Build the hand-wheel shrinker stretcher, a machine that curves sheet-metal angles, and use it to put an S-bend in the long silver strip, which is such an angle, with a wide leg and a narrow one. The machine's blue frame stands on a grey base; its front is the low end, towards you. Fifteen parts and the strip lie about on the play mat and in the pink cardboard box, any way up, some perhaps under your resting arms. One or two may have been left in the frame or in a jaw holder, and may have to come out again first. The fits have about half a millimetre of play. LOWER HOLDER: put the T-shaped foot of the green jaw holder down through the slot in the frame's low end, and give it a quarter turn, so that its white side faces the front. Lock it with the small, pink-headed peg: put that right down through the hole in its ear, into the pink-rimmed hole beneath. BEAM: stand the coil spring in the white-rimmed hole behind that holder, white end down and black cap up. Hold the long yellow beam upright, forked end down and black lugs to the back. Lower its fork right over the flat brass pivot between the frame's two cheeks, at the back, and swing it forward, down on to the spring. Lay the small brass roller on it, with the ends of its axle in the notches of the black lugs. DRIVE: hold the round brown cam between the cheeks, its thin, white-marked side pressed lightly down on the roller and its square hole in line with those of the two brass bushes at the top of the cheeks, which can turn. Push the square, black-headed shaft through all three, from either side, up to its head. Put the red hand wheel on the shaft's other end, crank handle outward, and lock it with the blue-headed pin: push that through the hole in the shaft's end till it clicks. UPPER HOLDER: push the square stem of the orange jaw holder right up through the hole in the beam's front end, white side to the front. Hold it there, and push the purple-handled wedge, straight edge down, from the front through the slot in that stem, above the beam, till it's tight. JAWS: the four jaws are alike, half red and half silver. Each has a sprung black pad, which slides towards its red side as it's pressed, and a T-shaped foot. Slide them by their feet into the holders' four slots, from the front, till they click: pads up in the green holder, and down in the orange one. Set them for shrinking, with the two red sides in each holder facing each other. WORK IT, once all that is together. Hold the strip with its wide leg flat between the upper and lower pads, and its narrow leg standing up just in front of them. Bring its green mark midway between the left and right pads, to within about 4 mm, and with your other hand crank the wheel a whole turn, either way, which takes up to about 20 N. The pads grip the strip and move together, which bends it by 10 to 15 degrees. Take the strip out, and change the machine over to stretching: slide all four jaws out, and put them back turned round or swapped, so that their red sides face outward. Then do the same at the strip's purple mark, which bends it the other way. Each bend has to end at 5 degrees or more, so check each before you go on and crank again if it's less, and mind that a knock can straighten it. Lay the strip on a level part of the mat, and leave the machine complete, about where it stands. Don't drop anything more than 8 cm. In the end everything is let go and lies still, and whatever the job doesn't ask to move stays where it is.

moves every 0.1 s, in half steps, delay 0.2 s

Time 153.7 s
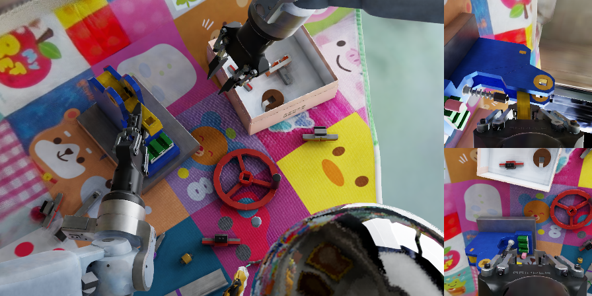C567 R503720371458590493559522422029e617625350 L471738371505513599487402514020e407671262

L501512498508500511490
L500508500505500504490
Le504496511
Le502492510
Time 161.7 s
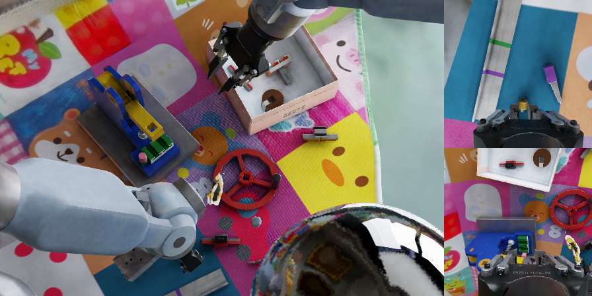C567 R503720371458590493559522422029e617625350 L492775313506600505435500576015e434628295

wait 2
L501496498
L501490498
L503476499
L502466501
L495438515
L488414530
L481408555
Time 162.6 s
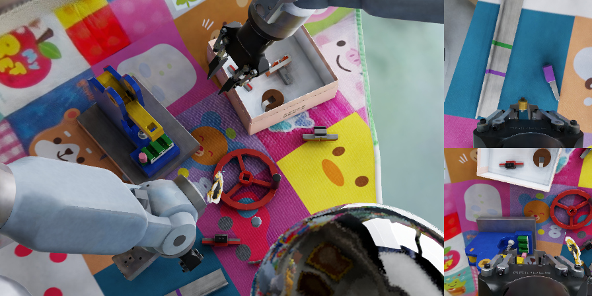C567 R503720371458590493559522422029e617625350 L491768312506600503435501576015e434622292

L477414564
L469420576e532424469
L466422581504496502490e545424475
L459428584505496504490
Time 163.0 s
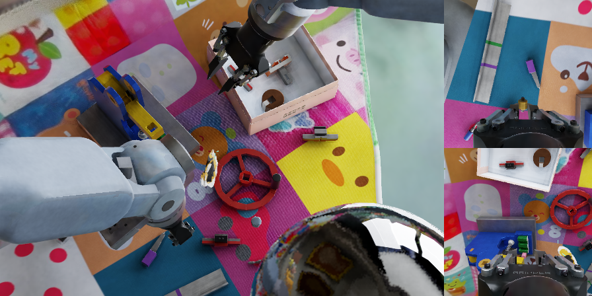C567 R503720371458590493559522422029e617625350 L488752322508600503435503576015e434610284

L460432585
L463434584e537460491
L463434589e548458496
L453436591
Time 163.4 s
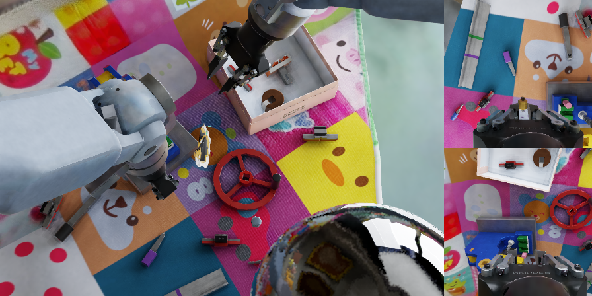C567 R503720371458590493559522422029e617625350 L482738337507600503434503575015e440601281

L453440591
L461450583504496502490
L465460574e535492519
L471468562e537494520
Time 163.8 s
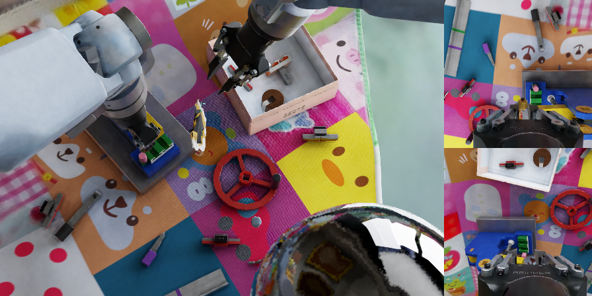C567 R503720371458590493559522422029e617625350 L474727353506600504433501575015e447597282

L466470564
L468474564
L471482557
L479488541502498501490
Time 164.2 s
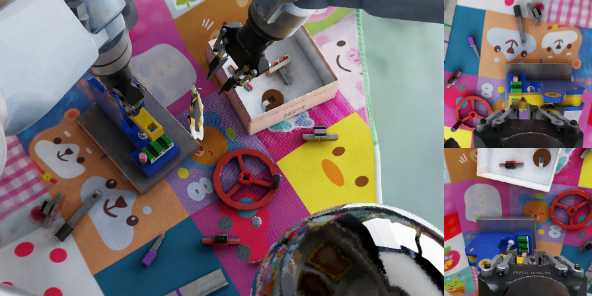C567 R503720371458590493559522422029e617625350 L469721364506600504433501574015e451597286

L483500532
L486512525
L488514521
L490512517499498502490
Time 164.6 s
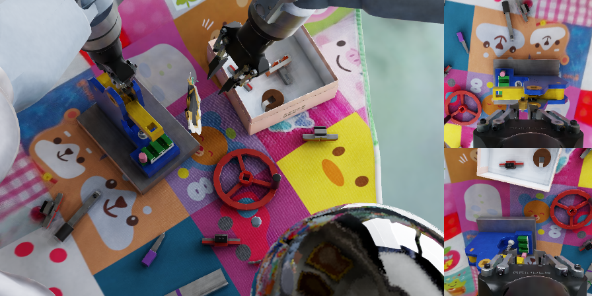C567 R503720371458590493559522422029e617625350 L466721371506600505432500574015e452600289

L491508515
L492508512
L492506512
L492506512
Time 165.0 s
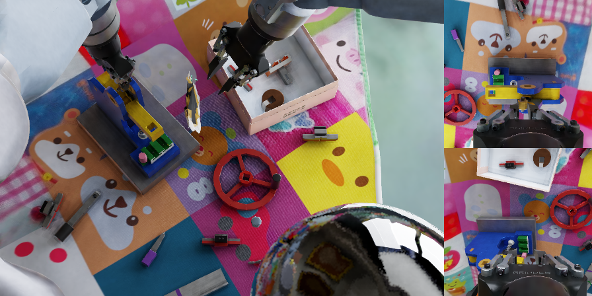C567 R503720371458590493559522422029e617625350 L465723374506600505431500573015e453602292

L492506512
L493504510
L495502506
L496500503
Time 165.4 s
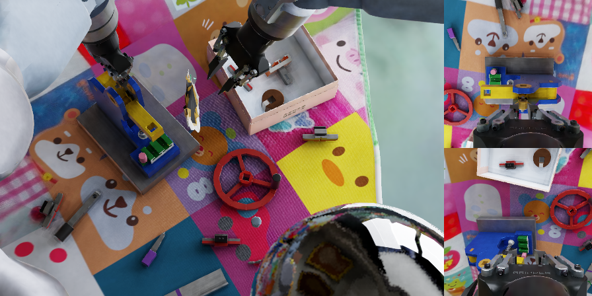C567 R503720371458590493559522422029e617625350 L464724376506600505431500573015e453604294

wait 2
L498502499
L496506498501500498490
L498508499
L499506497
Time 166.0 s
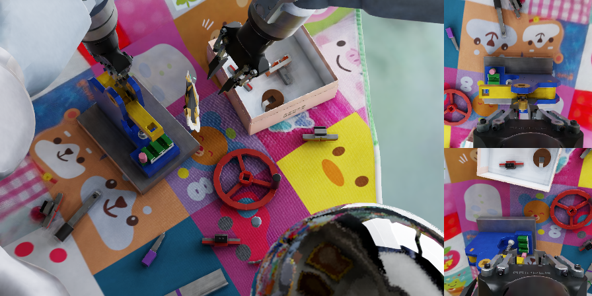C567 R503720371458590493559522422029e617625350 L464725376506600505432500573015e453604294

L501510498
L500516500
L501518498
L501510498
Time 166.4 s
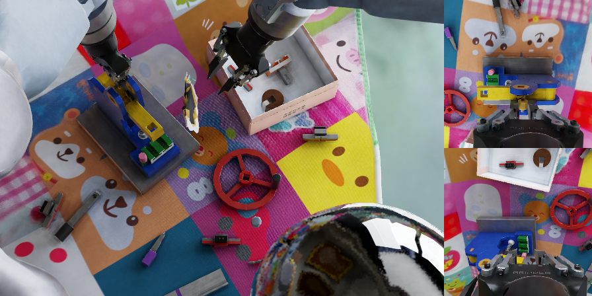C567 R503720371458590493559522422029e617625350 L463727376506600505432500573015e452605294

L501508498
L501510498
L503514499
L503514499
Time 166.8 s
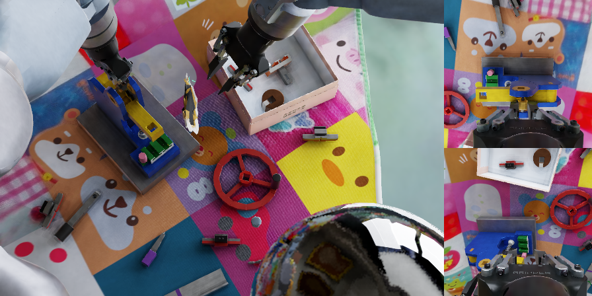C567 R503720371458590493559522422029e617625350 L463729376506600505432500573015e452607295

L503508499e487510500
Le488506497
hold
hold
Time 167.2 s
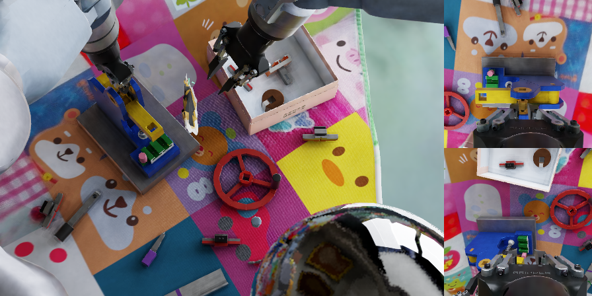C567 R503720371458590493559522422029e617625350 L464731376506600505431501573015e451608295

hold
L498508499
L497518501
L500524500
L500524500
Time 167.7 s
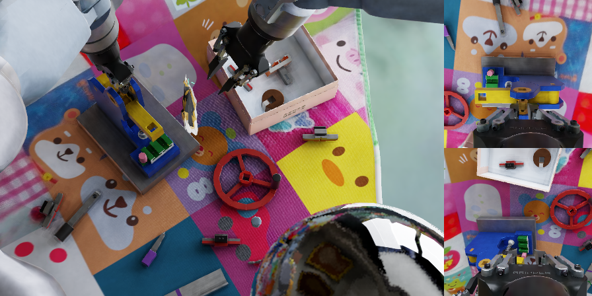C567 R503720371458590493559522422029e617625350 L464732376506600505431500573015e450609296

L499520502
L501518503
L501514503
L501512503
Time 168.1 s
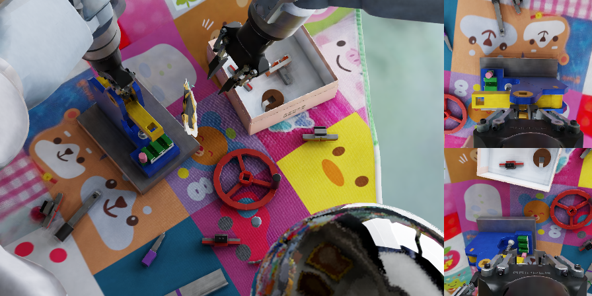C567 R503720371458590493559522422029e617625350 L463737376506600505432500573015e449611297

L501512503
L501512503
L502510501
L500508500
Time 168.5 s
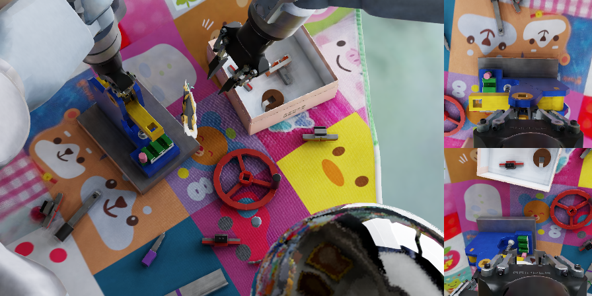C567 R503720371458590493559522422029e617625350 L463739376506600505431501573015e449613298

L500508500
L500508500
L500508500
L500508500
L500508500
L500508500
L500508500
L500508500
L500508500
L500508500
L500508500
L500508500
R505506504496516498506 L500504500
R511514510495530496506 L498498499
R514518509494536495510 L498498499500500500518
R513516506491536496507 L500500500500500500518
R512516508491536496511 L500500500500500500515
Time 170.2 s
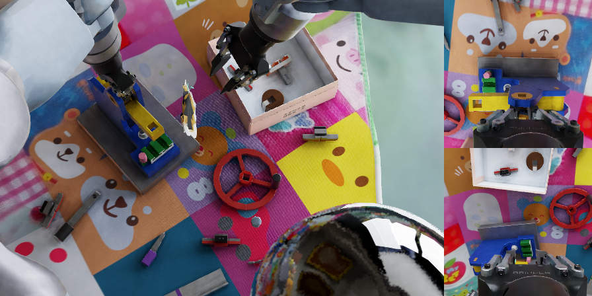C567 R505722373459591498545518412036e618625350 L463739376506600505431500573016e449613298

R513520510494536495508e490484498 L498498499500500500505
R515522509494536495511e486474496 L498484499
R520522514493534492507 L496470498
R522524515493536492511 L494454499
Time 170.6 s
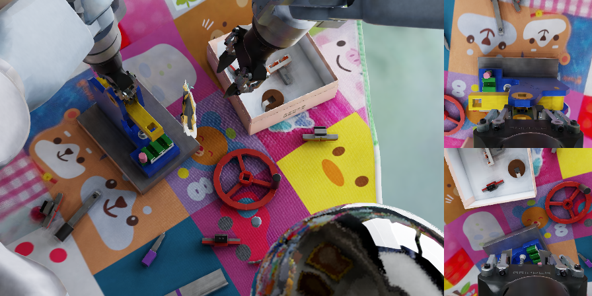C567 R507726375462592503520511403048e617625350 L464738376507600505432501573032e449612297

R518526517494536493508 L493446497
R519526516494536495511e482480501 L495442497
R521530516492536494507e474470499 L492442498
R525528523494536493505 L494464499
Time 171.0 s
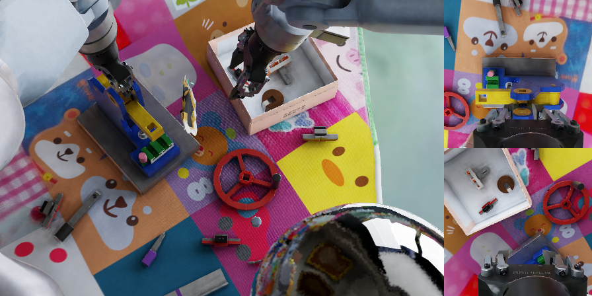C567 R511730378467594506497506400059e616625351 L463730375507600505432501573032e450608295

R524528524494536493500 L495486502
R524532520494536493500e471480502
R525532523494536493500e464474501
R526530525494536493500
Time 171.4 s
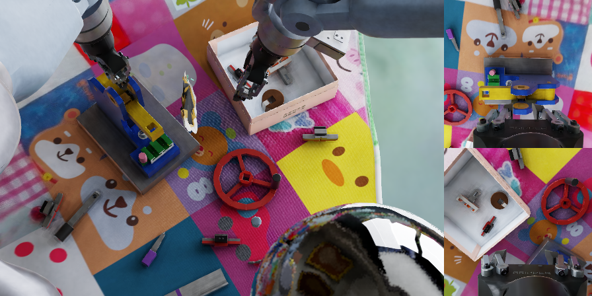C567 R515736381473596509471501404064e612621351 L463724375507600506432500573032e450604293

R525530527494538493500
R522532524494538495500e455478501
R523532522494536495500e447470500
R529528529495536491500
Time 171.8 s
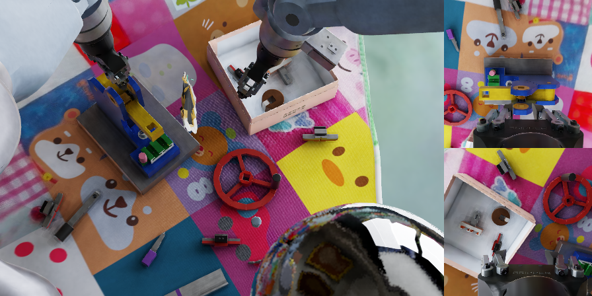C567 R519744385480598510443496418065e604618352 L463724375507600505432501573032e450604293

R527528528494538493500
R522530524494536493500
R521530521494536493500e455496506
R519528520494536495500e454496505
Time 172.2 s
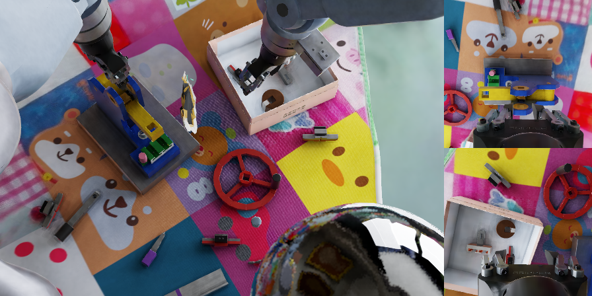C567 R523748388487599509426496433065e597616353 L462724375506600505431500573032e450604293

R523528522494536493500
R520526523494538493500
R517526517493538492500
R516524518494536493500
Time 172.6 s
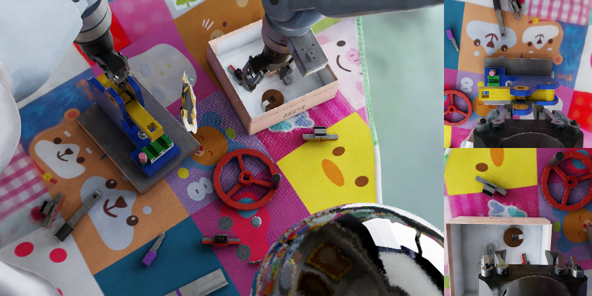C567 R527755391494600506409497459065e589617354 L462724375506600505431500573032e450604293

R514522518494534493500
R510514511497522496500
R506512511499512497500
R506512505498512499500
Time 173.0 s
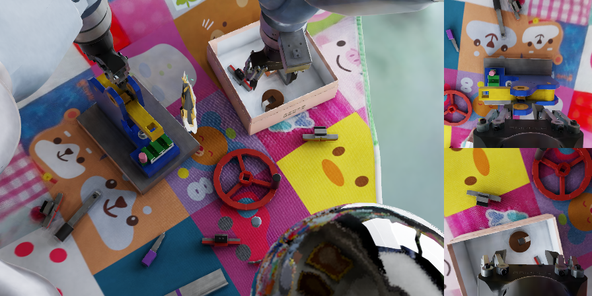C567 R530759394498600503402499480065e585620356 L462724375506600505431500573032e450604293

R506514505499512497500
R508512506499510497500
R506512507499510497500
R506512507496512498500
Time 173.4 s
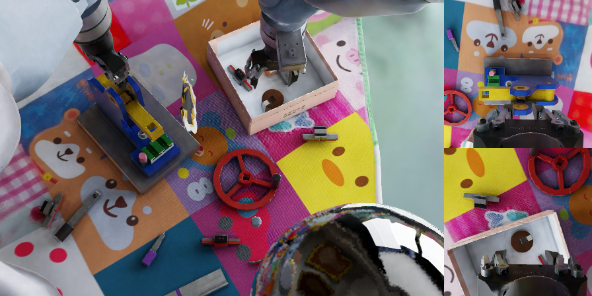C567 R530761394500600501401500487065e584622357 L462724375506600505431500573032e450604293

R505508504498508499500
R504504506
hold
hold
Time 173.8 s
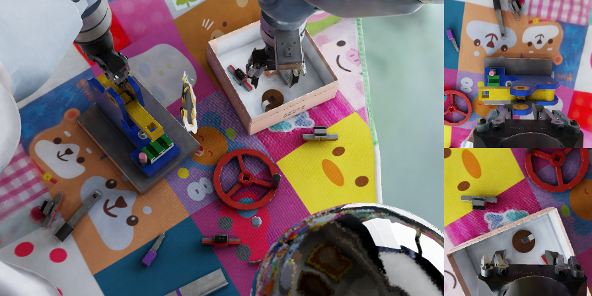C567 R531763395500600500400500493065e583623358 L462724375506600505431500573032e450604293

hold
R503516495
R506530487499498497500
R504524486
R500522491
R498524495
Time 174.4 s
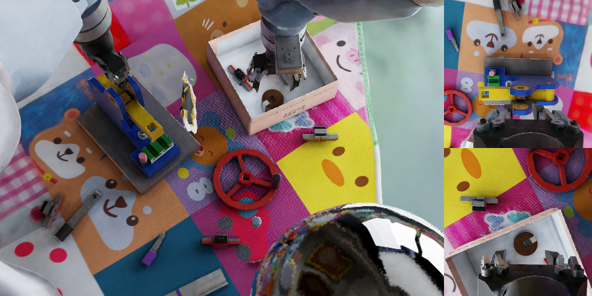C567 R532767394502600500400502492065e582625358 L462724375506600505431500573032e450604293

R501526494
R501514498
R499512502
R497512501
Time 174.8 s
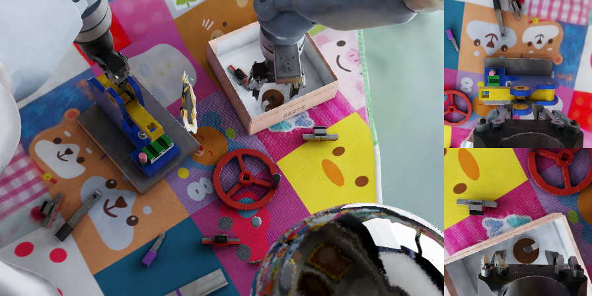C567 R532770393502600500400502492065e581627359 L462724375506600505431500573032e450604293

R498514499
R499510502
R499510502
R499512502
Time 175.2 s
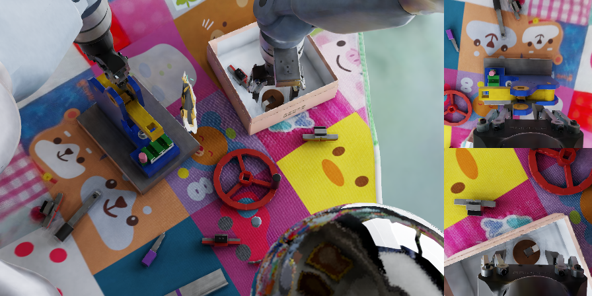C567 R532773393502600500400502492065e580629360 L462724375506600505431500573032e450604293

R497510501
R499506502
Re508504502
hold
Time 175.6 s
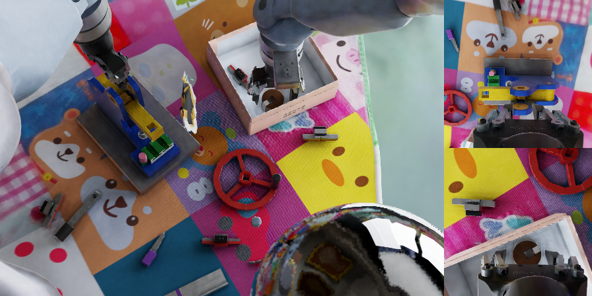C567 R532775393502600500400502492065e580630360 L462724375506600505431500573032e450604293

R499500502502500501460
R499498502502500501460
R499498497499500502460
R498498499499500502460
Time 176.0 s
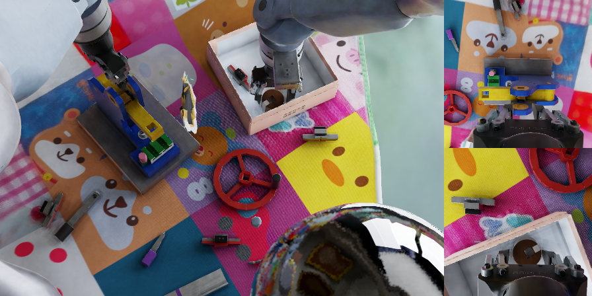C567 R532775393502600500400502492050e581631360 L462724375506600505431500573032e450604293

R498498499500500500460
R496498498500498500460
hold
hold
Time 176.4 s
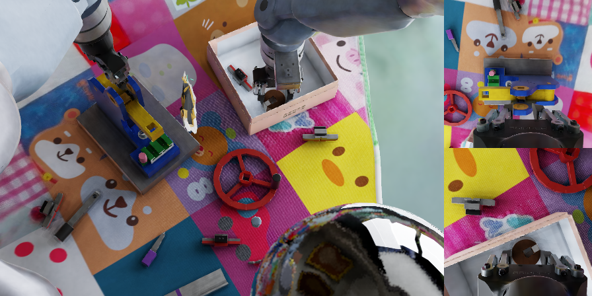C567 R532775393501600500400501492045e581630360 L462724375506600505431500573032e450604293

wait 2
R497494501
R497490501
R500476500
R501466498
R500446500
R500432500
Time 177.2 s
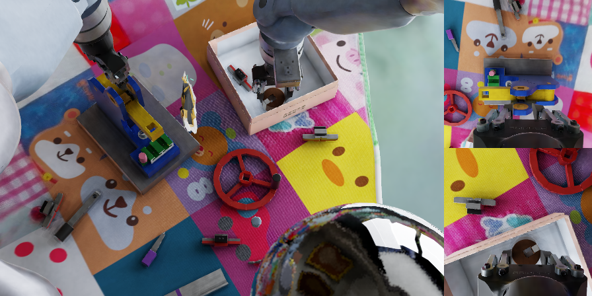C567 R532771393501600500400501491045e582627359 L462724375506600505431500573032e450604293

R499416502
R500408500
R513442473500506500490e546466482
R524480447501510503490e553480485
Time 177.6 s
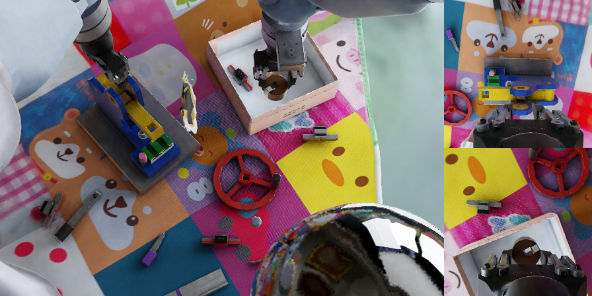C567 R532755393502600500400502491045e587620356 L462724375506600505431500573032e450604293

R529504434497508501490
R527510438
R527518438498506499490
R531524437497506501490
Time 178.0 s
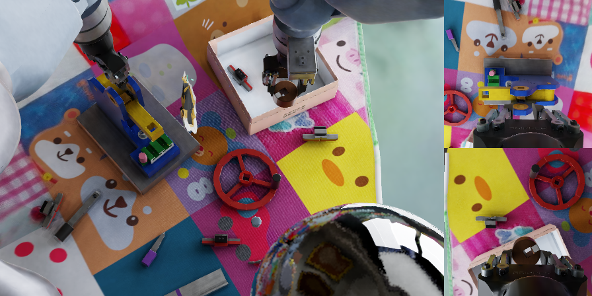C567 R536753383501600501400501496045e595615353 L462724375506600505431500573032e450604293

R530524437497506501490e537508497
R531526437500506500490
R527528438498504499490
R528532436498504499490
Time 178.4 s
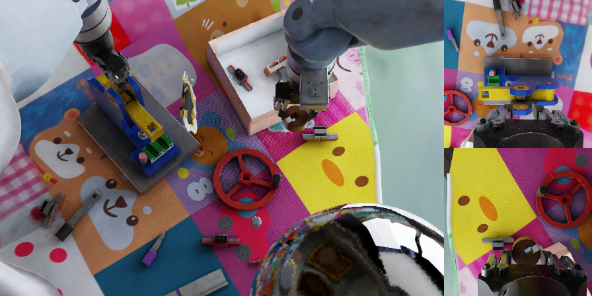C567 R542758372501600501400501501045e600615352 L462724375506600505431500573032e450604293

R529536438500506500490
R529534438497506501490
R524536449497506501490e519526507
R517536464
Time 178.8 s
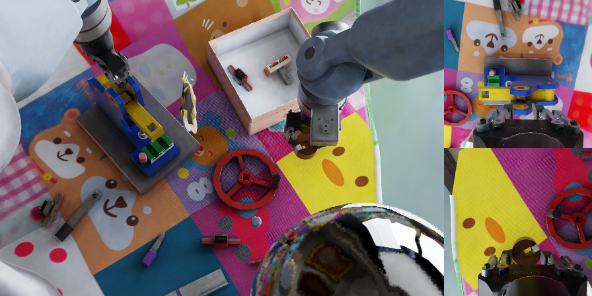C567 R547764361501600501400501505045e603618352 L462724375506600505431500573032e450604293

R513534467498504499490
R512526475
R512522479
R508518484498502499490
